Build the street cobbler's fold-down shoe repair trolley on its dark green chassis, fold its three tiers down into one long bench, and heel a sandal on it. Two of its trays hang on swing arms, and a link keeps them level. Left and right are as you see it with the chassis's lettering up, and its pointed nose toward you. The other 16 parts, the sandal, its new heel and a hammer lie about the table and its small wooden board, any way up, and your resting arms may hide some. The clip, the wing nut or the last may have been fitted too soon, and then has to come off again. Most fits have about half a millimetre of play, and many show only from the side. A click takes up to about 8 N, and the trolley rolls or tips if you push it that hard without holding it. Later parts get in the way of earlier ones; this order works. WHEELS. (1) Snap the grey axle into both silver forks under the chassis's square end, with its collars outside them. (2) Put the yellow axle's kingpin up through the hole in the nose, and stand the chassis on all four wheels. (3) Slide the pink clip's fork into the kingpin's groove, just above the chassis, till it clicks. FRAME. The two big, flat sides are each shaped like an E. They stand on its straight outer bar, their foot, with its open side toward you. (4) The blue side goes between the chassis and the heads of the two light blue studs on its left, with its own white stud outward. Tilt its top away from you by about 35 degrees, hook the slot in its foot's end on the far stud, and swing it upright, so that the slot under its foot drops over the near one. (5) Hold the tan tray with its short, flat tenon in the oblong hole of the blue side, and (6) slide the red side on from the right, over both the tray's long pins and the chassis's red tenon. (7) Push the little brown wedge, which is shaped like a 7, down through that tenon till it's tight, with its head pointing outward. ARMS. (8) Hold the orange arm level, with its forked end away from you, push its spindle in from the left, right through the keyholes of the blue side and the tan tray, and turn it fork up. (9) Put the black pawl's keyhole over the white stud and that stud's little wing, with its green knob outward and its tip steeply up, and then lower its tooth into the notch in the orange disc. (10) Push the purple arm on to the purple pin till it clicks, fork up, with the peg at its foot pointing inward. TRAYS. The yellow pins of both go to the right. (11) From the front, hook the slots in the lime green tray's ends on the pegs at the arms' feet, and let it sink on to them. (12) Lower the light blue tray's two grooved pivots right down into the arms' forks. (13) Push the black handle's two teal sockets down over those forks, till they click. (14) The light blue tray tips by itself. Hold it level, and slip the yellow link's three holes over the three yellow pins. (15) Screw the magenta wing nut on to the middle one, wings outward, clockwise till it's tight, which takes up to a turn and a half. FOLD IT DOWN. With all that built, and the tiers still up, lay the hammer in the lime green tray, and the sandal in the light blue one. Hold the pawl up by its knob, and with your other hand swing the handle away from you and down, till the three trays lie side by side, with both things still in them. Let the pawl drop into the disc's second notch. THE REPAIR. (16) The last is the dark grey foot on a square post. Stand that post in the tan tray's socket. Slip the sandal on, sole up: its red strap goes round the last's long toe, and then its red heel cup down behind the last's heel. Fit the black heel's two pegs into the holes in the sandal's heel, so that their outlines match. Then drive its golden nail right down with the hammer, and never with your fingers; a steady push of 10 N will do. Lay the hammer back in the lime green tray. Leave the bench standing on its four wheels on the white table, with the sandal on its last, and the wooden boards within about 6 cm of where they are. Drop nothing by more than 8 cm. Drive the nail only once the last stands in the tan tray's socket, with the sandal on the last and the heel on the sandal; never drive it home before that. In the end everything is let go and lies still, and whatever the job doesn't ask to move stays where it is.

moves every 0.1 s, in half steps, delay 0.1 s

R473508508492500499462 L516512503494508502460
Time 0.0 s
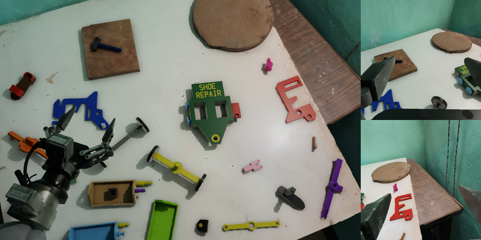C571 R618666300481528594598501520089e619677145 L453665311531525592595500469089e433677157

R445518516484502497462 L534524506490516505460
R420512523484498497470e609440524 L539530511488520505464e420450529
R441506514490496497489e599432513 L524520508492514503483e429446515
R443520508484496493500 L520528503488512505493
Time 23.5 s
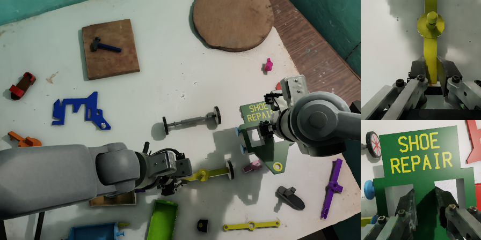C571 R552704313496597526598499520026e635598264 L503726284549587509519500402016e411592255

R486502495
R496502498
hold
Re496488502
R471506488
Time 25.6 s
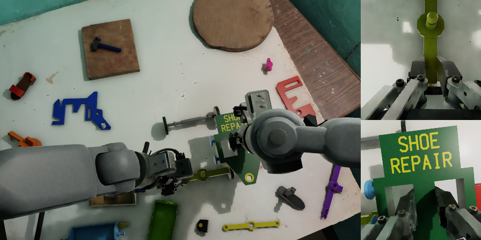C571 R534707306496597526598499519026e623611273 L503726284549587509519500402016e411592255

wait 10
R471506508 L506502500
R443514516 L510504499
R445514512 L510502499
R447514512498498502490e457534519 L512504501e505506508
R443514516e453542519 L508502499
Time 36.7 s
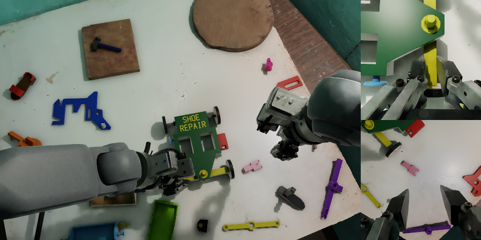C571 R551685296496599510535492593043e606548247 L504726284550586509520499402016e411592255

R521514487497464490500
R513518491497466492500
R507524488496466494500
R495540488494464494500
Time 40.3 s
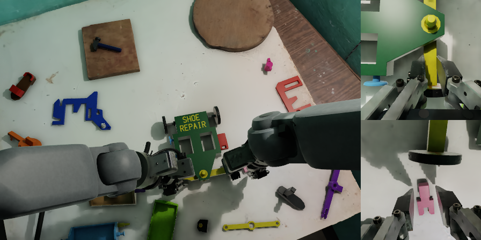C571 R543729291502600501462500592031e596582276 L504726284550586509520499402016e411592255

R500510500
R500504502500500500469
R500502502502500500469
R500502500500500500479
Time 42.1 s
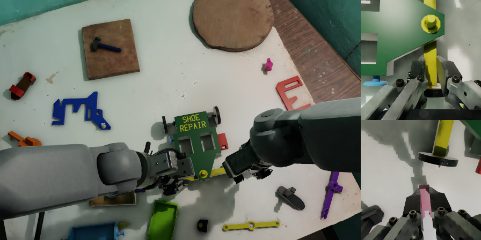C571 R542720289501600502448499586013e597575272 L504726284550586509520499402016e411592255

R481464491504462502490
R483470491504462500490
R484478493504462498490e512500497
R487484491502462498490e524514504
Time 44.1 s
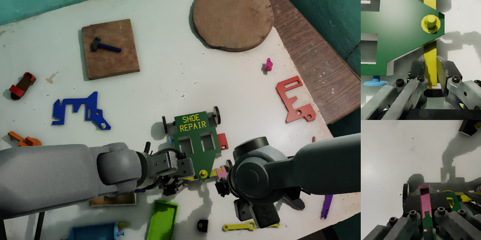C571 R527714278493599509408497462013e603582275 L504726284550586509520499402016e411592255

R485520487500472502490
R489516491500478502490
R494508496500488500490e512530507
R496510496500490500490e516536507
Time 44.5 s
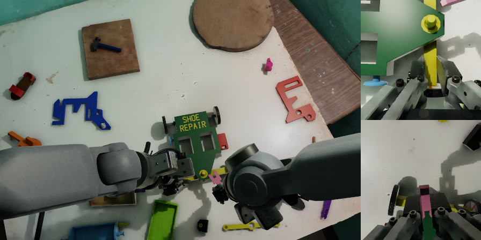C571 R525717276492599509417498445013e604589277 L504726284550586509520499402016e411592255

R490510495500486502490
R490512495502484500490
R492512497502482500490e506530506
R496510498500488500490e512534505
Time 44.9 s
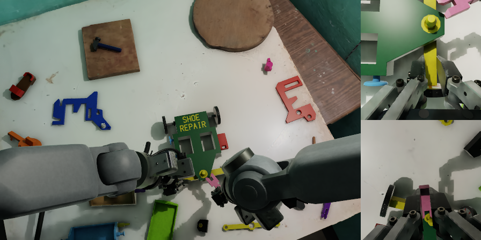C571 R523719275491599509423498436013e605593278 L504726284550586509520499402016e411592255

R496504500
R496500504
R498500506
R500500506
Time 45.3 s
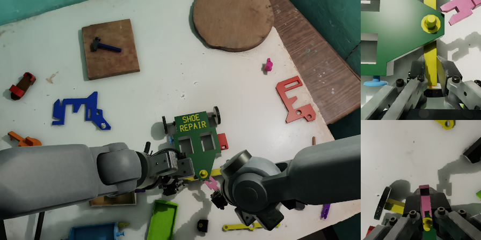C571 R523720274490599508425498434013e606597278 L504726284550586509520499402016e411592255

R500500506
R500500504
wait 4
R498500504
R496502506500500498490
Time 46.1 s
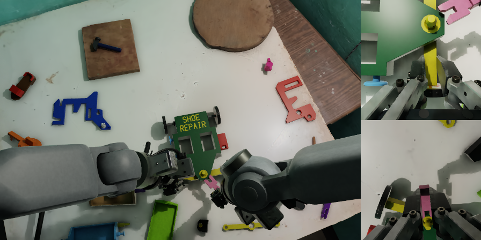C571 R523720275490599508425498434013e606597278 L504726284550586509520499402016e411592255

R494502506500500496490
R492502501498500496490e492522505
R492500503e502526504
R490502501
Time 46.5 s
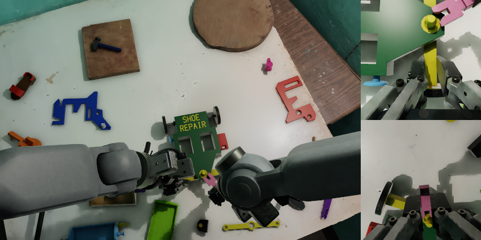C571 R522720276493599509425500434013e604598279 L504726284550586509520499402016e411592255

R492500503
R494500506
R493500508e502518502
R491502507e502522502
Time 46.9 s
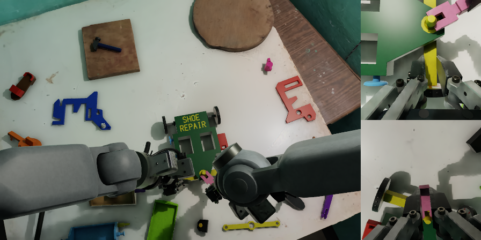C571 R521720278493599508425500434013e604601279 L504726284550586509520499402016e411592255

R489500509
R489500509
R489500509
R489498511
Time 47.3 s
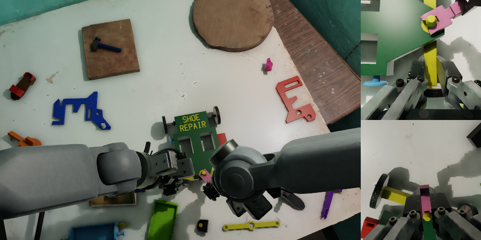C571 R519721279493599508425500434013e604603280 L504726284550586509520499402016e411592255

R494498506e500512502
R496500502e502512500
R496500502
R496498502
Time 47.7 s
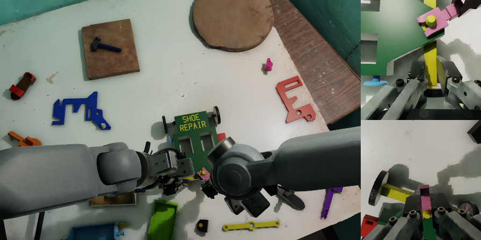C571 R519721280493599508425500434013e604605280 L504726284550586510520499402016e411592255

R496498502
R496498502
R496498502
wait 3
L500500498500500500517
L500500498500500500517
R498500498500500500518 L500500498500500500515
R502502496500500500518 L502500496500500500506
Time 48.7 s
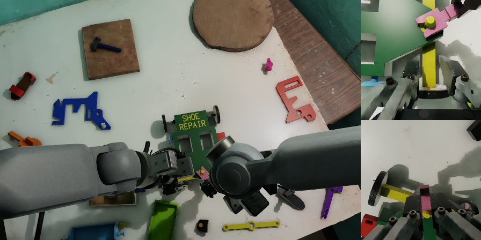C571 R518720280492599508425499434014e604605280 L504726285549586510520500402029e411592255

R504502496498500500515 L500500498
R506502496498500498505
R506502498
R504502500
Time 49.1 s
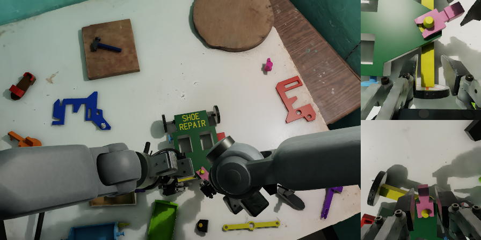C571 R517720280492599507425499434029e604605280 L504726284549586510520500402032e411592255

R504502500
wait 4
R502486500
R502472498
R504448500502500506500
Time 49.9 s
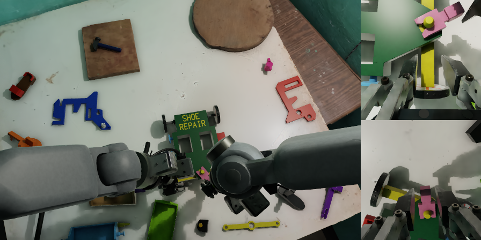C571 R519719280493600507425499434029e605603280 L504726284549586510520500402032e411592255

R506430500503500510500
R506442500503500508500
R509456509505502518531e574498471 L494486498
R519462515506504530531e613516454 L486474497
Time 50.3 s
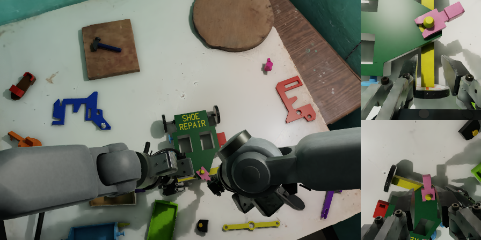C571 R520708281487599510424496435033e613598276 L504725284549586510520500402032e411591254

R527466514506508532523 L474458502
R524472508504508528507 L464446506500500504500
R516478505502504522500 L465450510
R516478507502504522500 L464460526501502508512
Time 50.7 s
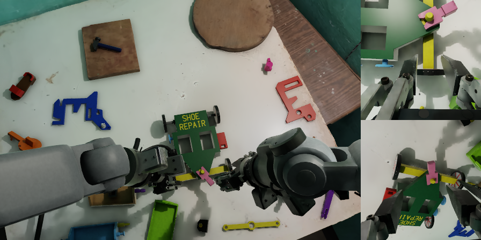C571 R524702285468594515424484437060e633601266 L498717284548587509520499402032e407586246

R515476509504504522500 L453470537499504514512
R519478509504506524500e564510440 L448468553501504516510
R510486505501504514500e535496464 L467480536501500510500e504486494
R516488505501504512500 L465484536501500512500
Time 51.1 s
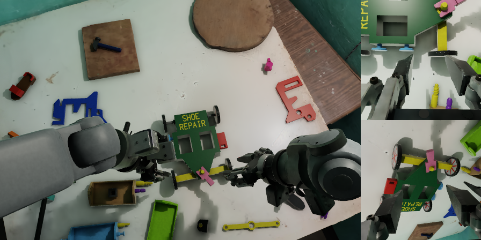C571 R527698287455587518425474439060e646605255 L489711290541591507518500402043e408580243

R513478511505504520500 L455484539499504514500
R519478511504506522500 L446478558501504518500
R512490503501504514500 L465486540501500512500
R512490503501504514500 L467490538501502510500
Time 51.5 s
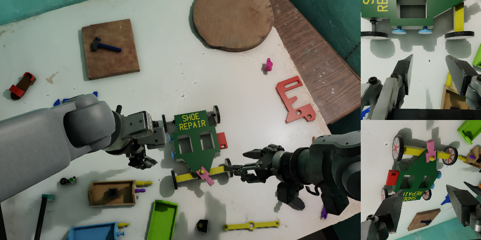C571 R530694289445581522427467440060e654607245 L481708297532595506516501401044e411576244

R513482509505504520500 L453494541497504514500
R521480511504506522500 L442492558499502518500
R514490505501504514500 L465496538501500512500
R512488505501504514500 L465498536501502512500
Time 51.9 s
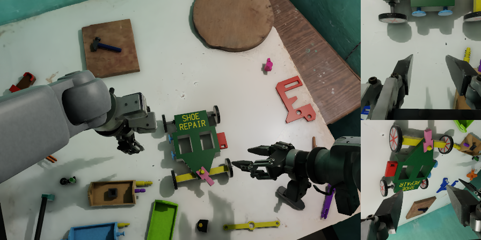C571 R533690291436572526431460440060e660610236 L472706305523597504514501401044e416573248

R511480509505504520500 L453500541497504516500
R521480513504506522500 L444498554499504518500
R516492507501504512500 L465500536501502510500
R515492509501504512500 L466502534499500510500
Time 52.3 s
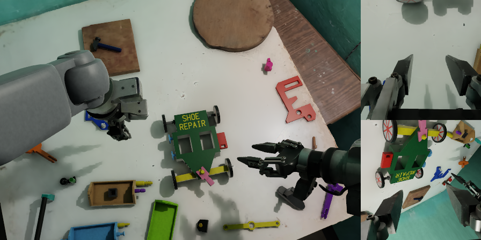C571 R534686293428563529435453440060e664612228 L465706312514599503511501401044e420571252

R513480511505504520500 L453506539497502516500
R523482518504506522500 L442504554499504518500
R517492509501504512500 L464502534499502510500
R510502503 L464506534499500512500
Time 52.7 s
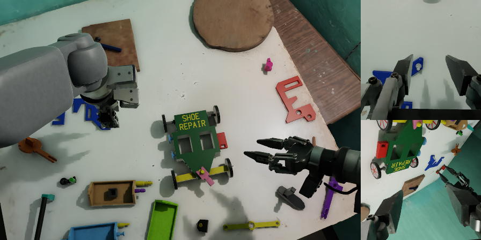C571 R537683296421552532440446441060e667614221 L455706320504600501509501400044e426571258

L455508541499504516500
L444510552499504518500e526520536
L464506534499502510500e511516521
L468512534499500510500
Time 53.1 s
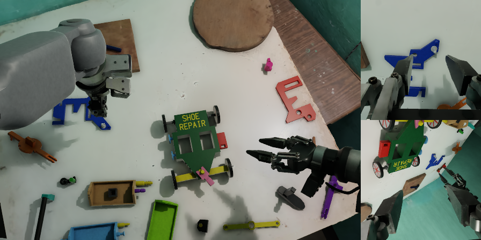C571 R538683296421552533440446441060e667614219 L447707327495600500507501400044e430572262

L459516541499504516500
L451520547499504516500
L466514530499502510500
L472512526499500508500
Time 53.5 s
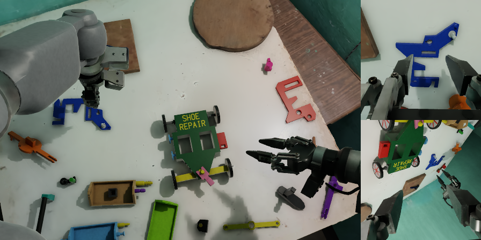C571 R538683296421552533440446441060e667614219 L438710335485599500505500400044e435577269

L476514524499502508500
L476514524499502508500
L479512517499500508500
L485508515500500506500
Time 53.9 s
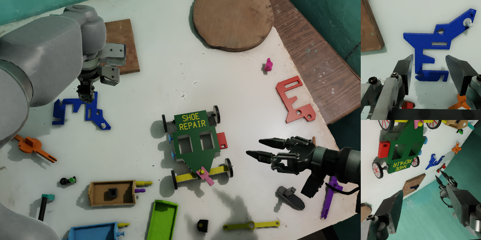C571 R538683296421552533440446441060e667614219 L433712339480598499504500400044e438580272

L487508511500502504500
L489508511500502504500
L489508511
L491506511498500504500
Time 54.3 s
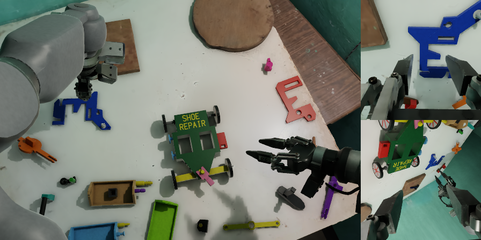C571 R538683296421552533440446441060e667614219 L431714341477597499503500400044e439582274

L489506509
L497504508
L500502502
L502502502
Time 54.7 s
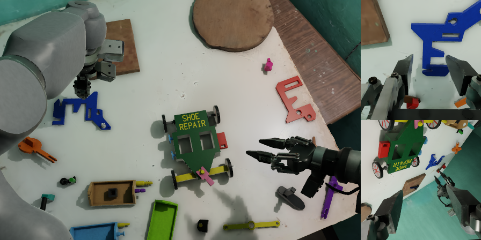C571 R538683296421552533440446441060e667614219 L429714343476597498504499400044e441584276

hold
L494530500500502502489
L490550497500502502489
L488556493498500502492
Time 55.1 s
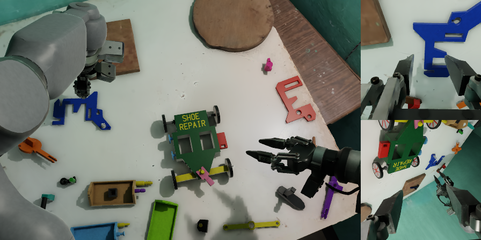C571 R538683296421552533440446441060e667614219 L428717343475597499503500400039e441585276

L490540497
L492530501
L496526502
L496524502
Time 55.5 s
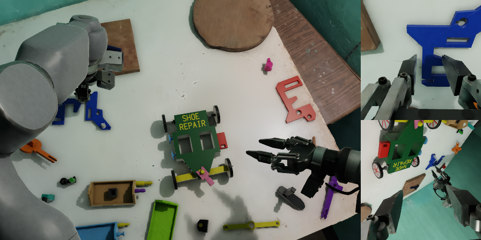C571 R538683296421552533440446441060e667614219 L426725342474597498503499400034e441590278

L498520502
L498516502
L498516502
L498516502
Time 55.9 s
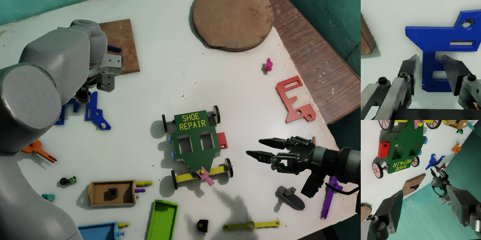C571 R538683296421552533440446441060e667614219 L425729342474597498503499400034e441593279

L498516502
L500510502
L502506500502500500486
L502504500502500498486
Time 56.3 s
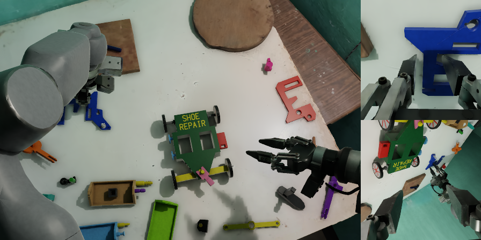C571 R538683296421552533440446441060e667614219 L424731342474597498503499400034e441595280

L502502498500500498470
L500502498498500500476
L502502500500500500484
L502502500500500500484
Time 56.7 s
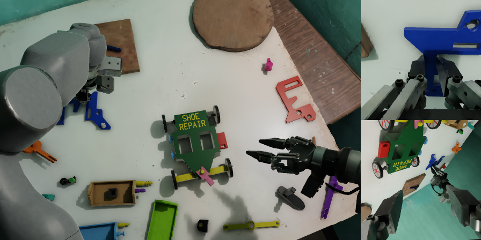C571 R538683296421552533440446441060e667614219 L424731342474597498503499400017e441595280

L502502498500500500484
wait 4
L502490498
L500480498
L506458498499496492490
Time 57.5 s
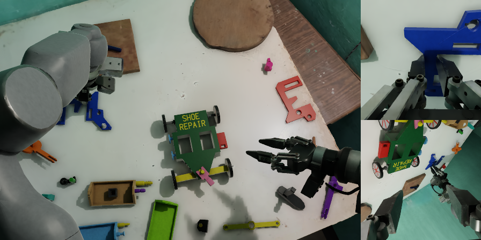C571 R538683296421552533440446441060e667614219 L425731342474597498503499400017e440594279

L510442497497492486490
L522450496496488476490
L535468490494486470490
L533476488492484467490
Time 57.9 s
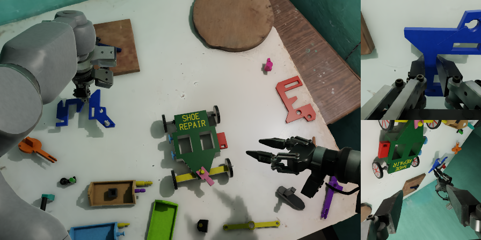C571 R538683296421552533440446441060e667614219 L430723339488599493508494401017e436590276

L533476490492482467490
L533478492492482467490
L531480488492482467490
L531478488492484467490
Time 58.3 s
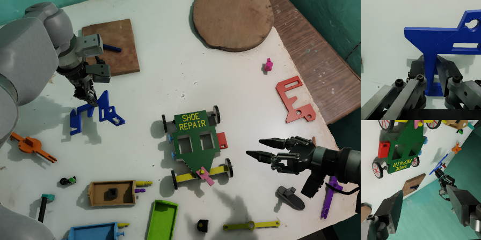C571 R538683296421552533440446441060e667614219 L439719335514598486518483403017e429593273

L531478488492484467490
L531480488492482467490
L531480486492482467490
L531480486492484467490
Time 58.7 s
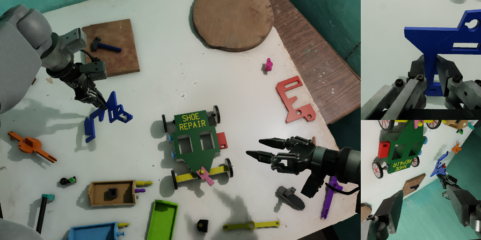C571 R538683296421552533440446441060e667614219 L447715331539590482523472407017e423598269

L533480486492484467490
L533482486492482467490
L533482484490482467490
L535482484490484467490
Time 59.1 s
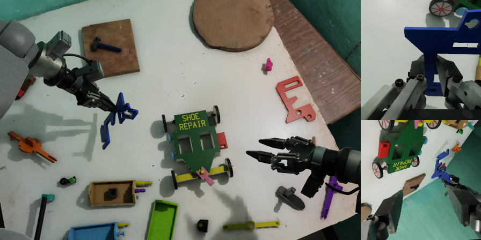C571 R538683296421552533440446441060e667614219 L455710327562576483526459412017e418604266

L537482485492484467490
L539482483490484467490
L543482481490484467490
L553486482490484467490
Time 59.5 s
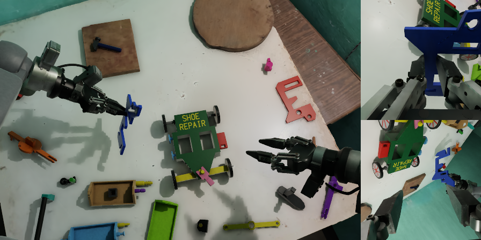C571 R538683296421552533440446441060e667614219 L464706324581558487524447418017e413610262

L560486480490484467490
L566490478490486469490
L561492482492488473490
L553494486493490479490
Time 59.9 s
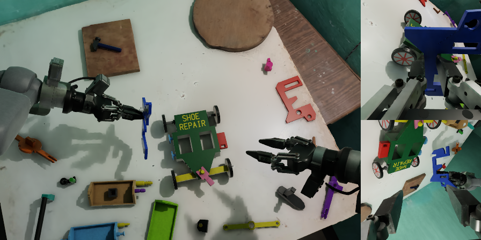C571 R538683296421552533440446441060e667614219 L475704321592539493521438424017e410615259

L529496492497494488490
L522496494499496490490
L522496498499496490490
L524498494497496490490
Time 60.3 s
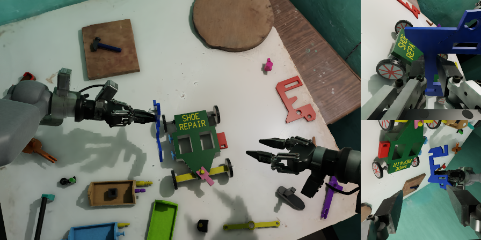C571 R538683296421552533440446441060e667614219 L483703319596529497517434427017e409618258

L520498495497496492490
L518496497498496494490
L514496499498496494490
L512496499498498494490
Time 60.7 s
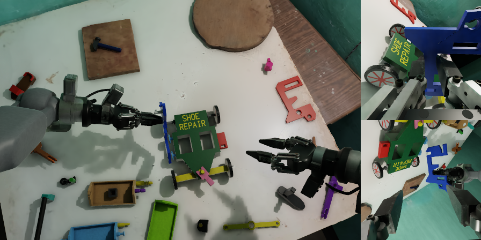C571 R538683296421552533440446441060e667614219 L488702318598522499515431429017e409620258

L512498499498498494490
L514496499500498494490
L508498499
hold
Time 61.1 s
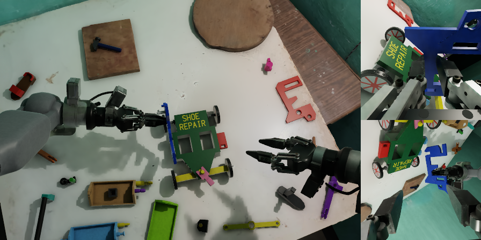C571 R538683296421552533440446441060e667614219 L490702317598518500513430430017e409622257

hold
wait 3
L498506504
L500512504
L500516504498502502490
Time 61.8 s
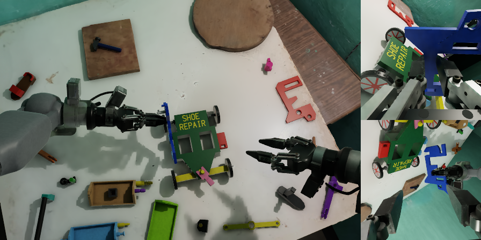C571 R538683296421552533440446441060e667614219 L490702318598518501513430430017e409622258

L500514504
L500514506
L498516504
L500510502
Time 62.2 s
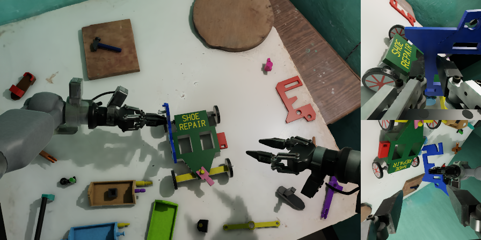C571 R538683296421552533440446441060e667614219 L490705319598519500513429430017e411624260

L502504502e511498513
Le511494513
L502502498
L502502500
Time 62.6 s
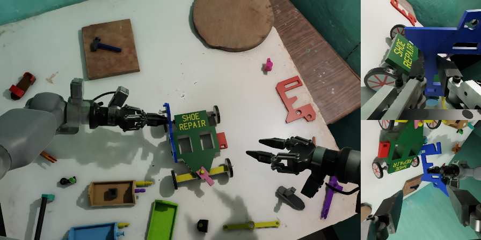C571 R538683296421552533440446441060e667614219 L491706319598518500513429430017e413624261

L502504502502502500490
L500506504
L500506504
L500506506506500500490
